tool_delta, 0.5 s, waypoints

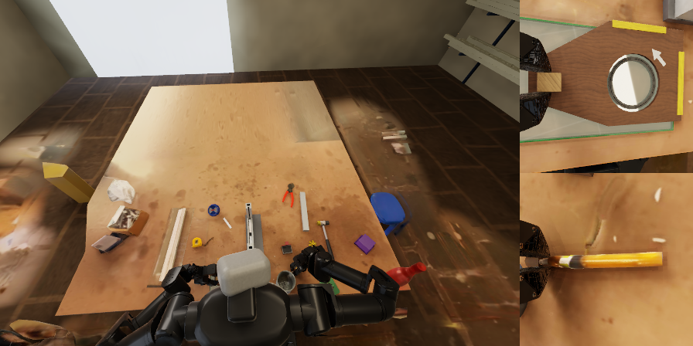R 189 1292 291, -23 97 -12, 46 0 -89, 8. L -256 1283 248, 42 91 3, 8 0 -100, 20. Camera 1307, 0 78 63, 100 1 0

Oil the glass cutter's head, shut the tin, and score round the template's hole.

R495500479500500499492 L497501501500499499489
